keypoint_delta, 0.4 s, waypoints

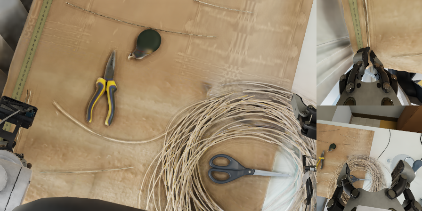R 285 828 202, 7 59 80, 100 -1 -8, 121. L -294 1037 133, -18 94 29, 92 26 -29, 1. Camera 1060, 0 97 22, 100 0 0

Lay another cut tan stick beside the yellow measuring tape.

L499507500496499502504501499
